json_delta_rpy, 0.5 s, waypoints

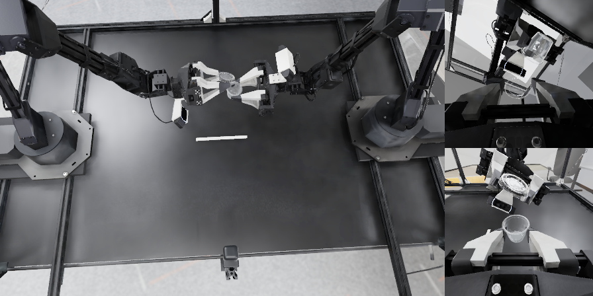R 99 -44 91, 1 99 -11, 100 0 0, 33. L 98 -13 162, 1 -100 3, 88 -1 -48, 47. Camera -309 15 773, 34 -2 -94, -6 -100 0

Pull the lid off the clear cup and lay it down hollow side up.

{"right": {"position": {"x": -1.3, "y": -25.8, "z": -49.6}, "rotation": {"roll": -7.3, "pitch": 0.0, "yaw": -0.2}, "grip": 0.46}, "left": {"position": {"x": -1.1, "y": 3.0, "z": 4.9}, "rotation": {"roll": -4.8, "pitch": 65.9, "yaw": -6.1}, "grip": 0.68}}
